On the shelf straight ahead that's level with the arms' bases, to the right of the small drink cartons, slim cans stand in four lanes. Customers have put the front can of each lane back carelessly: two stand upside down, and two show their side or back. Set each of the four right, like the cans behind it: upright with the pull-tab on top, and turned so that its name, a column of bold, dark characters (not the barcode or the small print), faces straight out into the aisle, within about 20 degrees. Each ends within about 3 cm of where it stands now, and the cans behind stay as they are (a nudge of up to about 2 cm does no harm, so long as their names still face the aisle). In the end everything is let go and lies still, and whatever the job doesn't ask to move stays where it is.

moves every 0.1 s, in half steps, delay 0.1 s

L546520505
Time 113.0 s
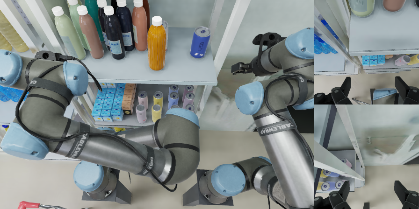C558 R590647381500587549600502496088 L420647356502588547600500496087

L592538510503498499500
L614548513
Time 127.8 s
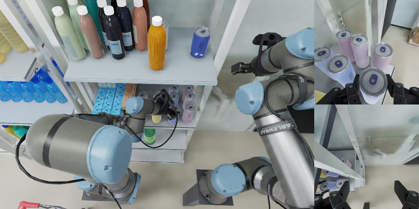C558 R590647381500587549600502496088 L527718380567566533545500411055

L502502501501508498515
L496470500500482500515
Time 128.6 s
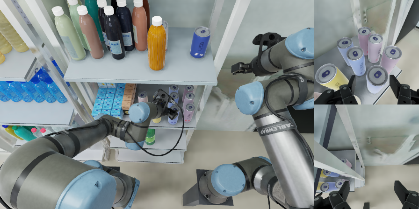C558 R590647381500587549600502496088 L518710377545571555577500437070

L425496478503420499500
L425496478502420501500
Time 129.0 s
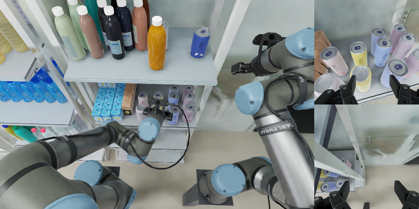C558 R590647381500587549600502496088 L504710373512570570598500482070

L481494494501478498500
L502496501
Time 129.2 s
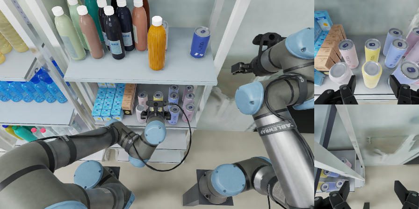C558 R590647381500587549600502496088 L500709372501570571600500498070

hold
hold
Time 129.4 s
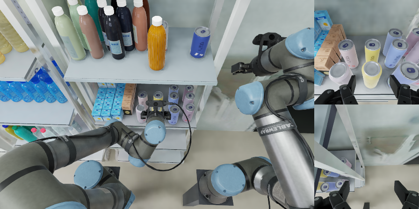C558 R590647381500587549600502496088 L500709372501570571600500498070

hold
L501514522
L502528545504502502500
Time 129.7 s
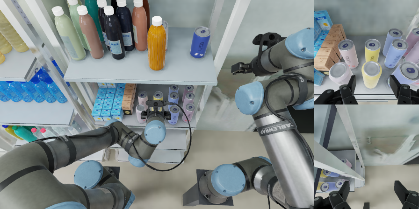C558 R590647381500587549600502496088 L500709372501570571600500498070

L502542555
L502540549
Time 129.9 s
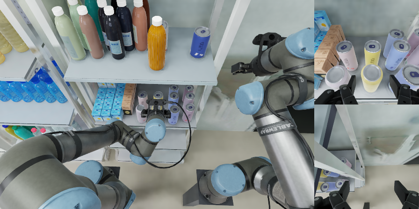C558 R590647381500587549600502496088 L500712377502569572600500498070

L500536530502500501500
L501532518
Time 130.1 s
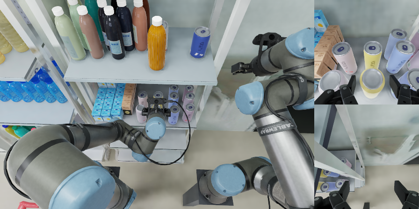C558 R590647381500587549600502496088 L500716381502569572600501497070

L500520504503500499493
L499512502500500500493
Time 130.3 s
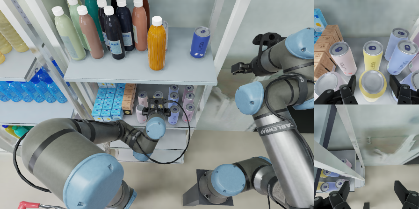C558 R590647381500587549600502496088 L500718382501568573600501497070

L498504499500500500460
L498504499500500500460
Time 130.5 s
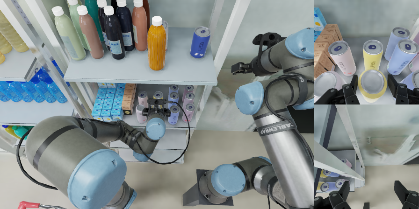C558 R590647381500587549600502496088 L501719382502568573600500497062

L500496500500512500460
L501486498497524501460
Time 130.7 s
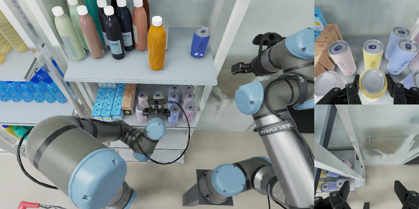C558 R590647381500587549600502496088 L501719382502568573600500497055

L503486499495546502460
L503488499493556501460
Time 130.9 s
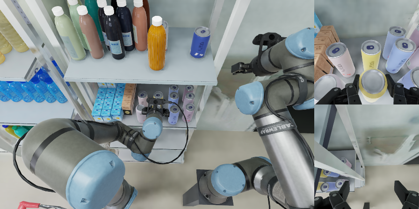C558 R590647381500587549600502496088 L501718382509569572599501488055

L503494499493566501490
L503494497495568502490
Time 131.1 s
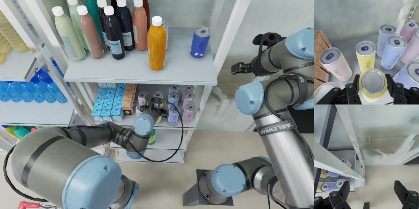C558 R590647381500587549600502496088 L501717382521570568595501469055

L503498497497570501490
L503500497500570500490
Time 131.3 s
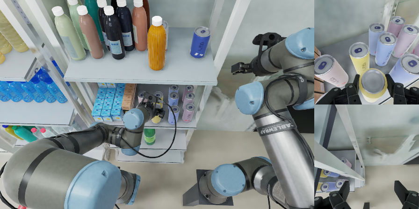C558 R590647381500587549600502496088 L502717382535572560586500449055

L503500497503570499490
L503500497503570497490
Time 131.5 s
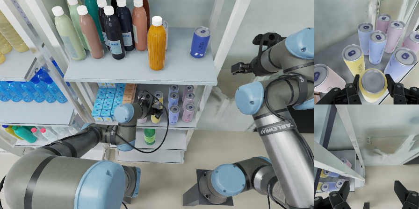C558 R590647381500587549600502496088 L502717381547572551573500432055

L503498499504570495490
L501498498503570493490
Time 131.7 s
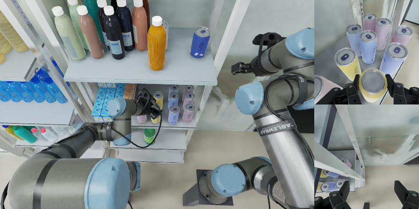C558 R590647381500587549600502496088 L502717381558571540556500417055

L502500496502568495490
L502500496502566496490
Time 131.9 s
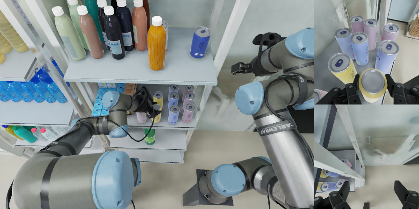C558 R590647381500587549600502496088 L502717381567570526537500407055

L502504496501552498490
L501506498501540498490
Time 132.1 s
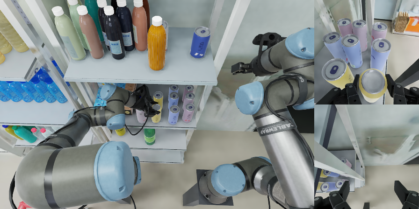C558 R590647381500587549600502496088 L503717380571569513517500402055

L500508500501520498515
L499504502500508500515
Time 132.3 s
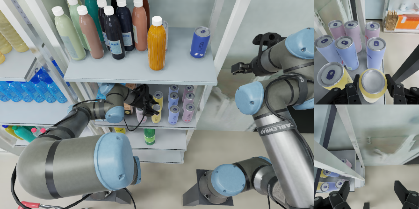C558 R590647381500587549600502496088 L503718380573569505506500400055

L494472499502482486515
L487442499504464471509
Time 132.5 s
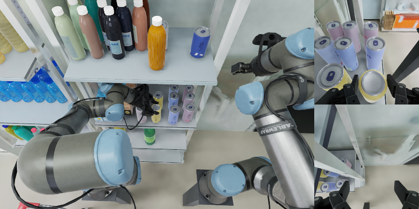C558 R590647381500587549600502496088 L503718380573568504505500400065

L460436498506460467500
L436454496505470478500
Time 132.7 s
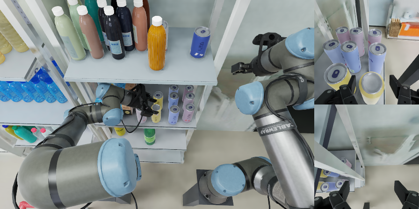C558 R590647381500587549600502496088 L501713380578560514517500402070

L403478492502482490500
L388490490501488498500
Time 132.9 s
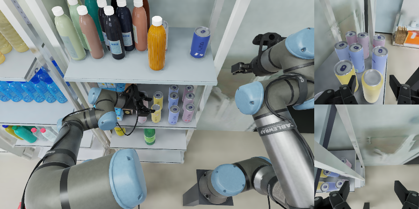C558 R590647381500587549600502496088 L495709379580556521526500403070

L376496489499492502500
L376496489500492504500
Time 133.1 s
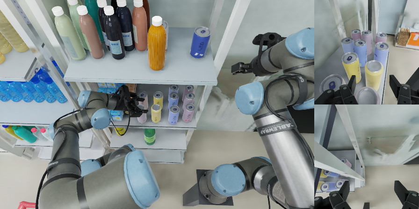C558 R590647381500587549600502496088 L484708378580555524529500404070

L420498493501494503500
L466500498
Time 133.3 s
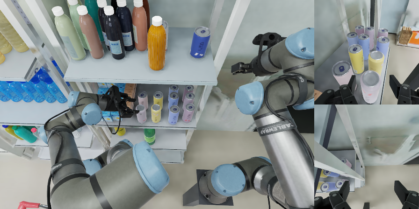C558 R590647381500587549600502496088 L474708378579556526531500405070

hold
hold
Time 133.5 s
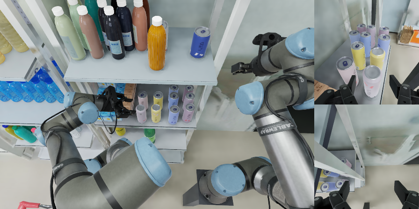C558 R590647381500587549600502496088 L471708378578556527532501405070

hold
L523516503498512504500
L542534508497524507500
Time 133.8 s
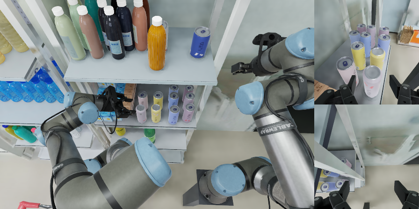C558 R590647381500587549600502496088 L472708378578556526532501405070

L552546510495532511500
L545544511495530511500
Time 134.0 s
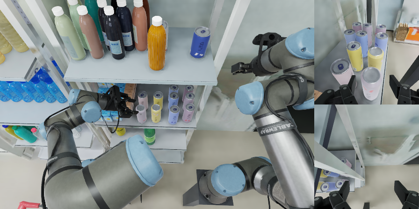C558 R590647381500587549600502496088 L476712378579559519523500403070

L528538506497528512500
L516536503499526513500
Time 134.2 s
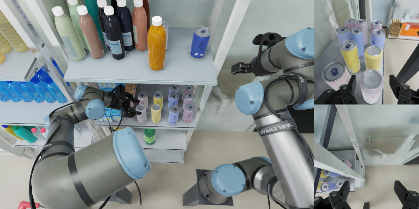C558 R590647381500587549600502496088 L480716379578562511514500401070

L503522499500516509493
L502510501500508504493
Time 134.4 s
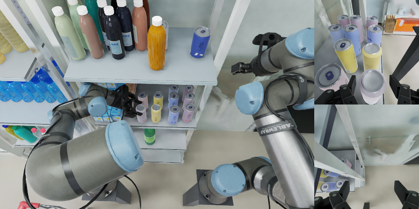C558 R590647381500587549600502496088 L481719379576565505507500400069

L500500500500500500460
L499500502500500500460
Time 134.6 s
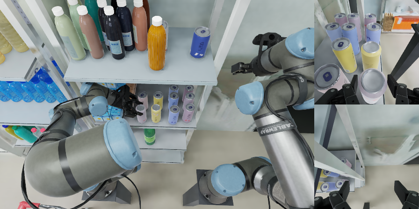C558 R590647381500587549600502496088 L481719379576565504505500400062

L499494502500486500460
L499486502500472500460
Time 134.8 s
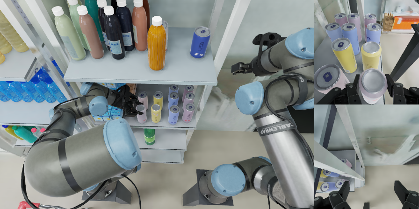C558 R590647381500587549600502496088 L481719379576565504506500400054

L498486504499448502460
L498490505498434504460
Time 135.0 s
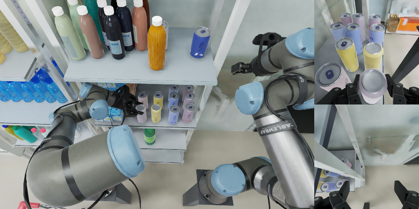C558 R590647381500587549600502496088 L481718379575565512516500401054

L495496507496424509490
L495494507493424510490
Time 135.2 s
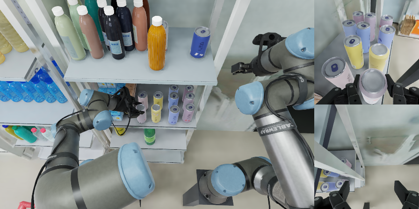C558 R590647381500587549600502496088 L481717380569567527537500407054

L496496505493424510490
L497498503495424507490
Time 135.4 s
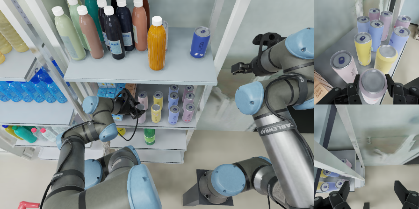C558 R590647381500587549600502496088 L481717381559570541558499418054

L497500503497424501490
L494500504500424500490
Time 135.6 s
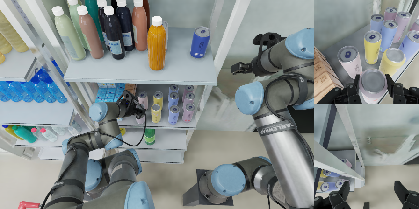C558 R590647381500587549600502496088 L480717381546571553576500435054

L495502502503424497490
L495502502505424498490
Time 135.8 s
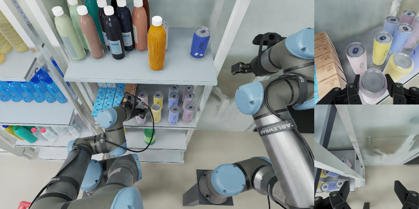C558 R590647381500587549600502496088 L480717381532571562589500454054

L496504500510426498490
L495504502512428499490
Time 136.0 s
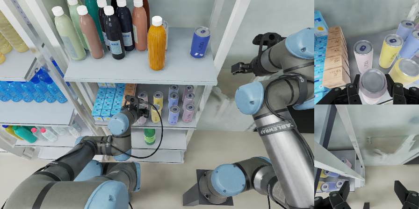C558 R590647381500587549600502496088 L479717381517570570597500477054

L497506501509442500490
L497508503507454499490
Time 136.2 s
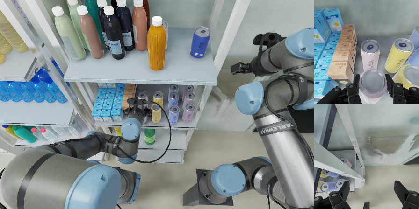C558 R590647381500587549600502496088 L479718381501567574600500499054

L499506502503476499516
L499504502502490501516
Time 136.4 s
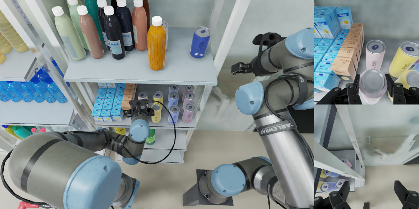C558 R590647381500587549600502496088 L479718381492566575599499511054

L501470494501508527516
L504440486500518555510
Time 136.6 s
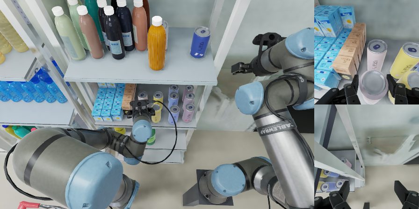C558 R590647381500587549600502496088 L478718381489566575599501513064

L525442463494530587500
L541470446487534599500
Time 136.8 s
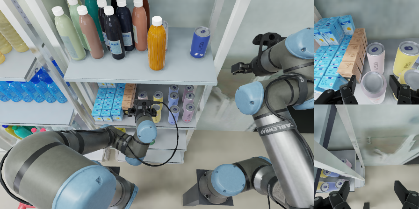C558 R590647381500587549600502496088 L479713380482563575598520507069

L552502436484536611500
L547512442486534612500
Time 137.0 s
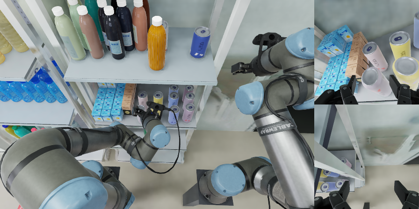C558 R590647381500587549600502496088 L483711374470559575586550495069

L535520454489532615500
L522522466493528615500
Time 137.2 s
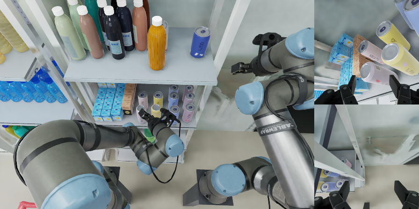C558 R590647381500587549600502496088 L487712369459549577562577484069

L507522479494526618500
L502524486496526618500
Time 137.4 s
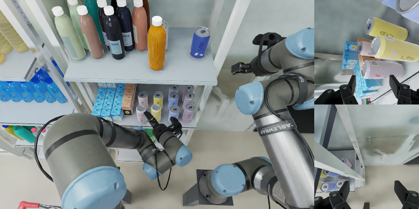C558 R590647381500587549600502496088 L489714366450534580529593478069

L494524493496526618500
L489526495495526616500
